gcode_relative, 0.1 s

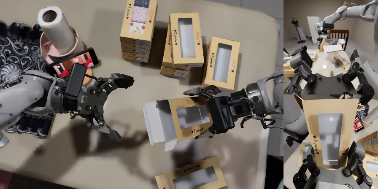R 358 -79 246, -36 82 -44, 89 44 10, 108. L 328 67 324, 3 -98 20, -100 -2 4, 120. Camera 227 14 884, 24 5 -97, 22 -98 0

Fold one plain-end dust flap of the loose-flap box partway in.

T1 G91 G1 X2.8 Y-5.5 Z-3.8 A-2.6 B-1.1 C1.3 S103.0
T2 G91 G1 X11.4 Y-3.7 Z-9.7 A3.0 B1.0 C0.3 S120.2
